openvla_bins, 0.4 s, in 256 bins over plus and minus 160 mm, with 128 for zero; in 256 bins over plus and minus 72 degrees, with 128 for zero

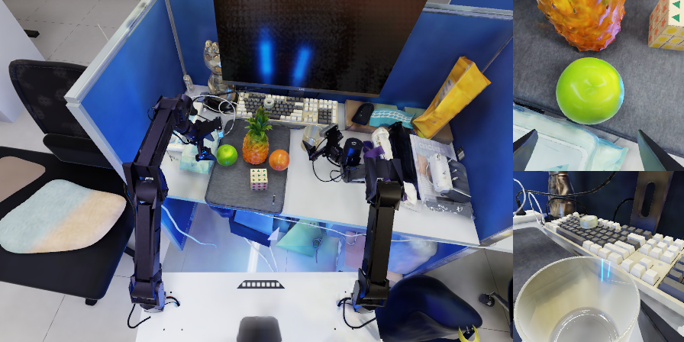R 225 -134 1092, -62 -58 53, 78 -52 34, 87. L -158 -81 992, 52 42 75, 18 80 -57, 87. Camera 902, 1 -54 -84

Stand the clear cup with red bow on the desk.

129 128 126 129 129 128 255 129 128 129 128 128 128 255
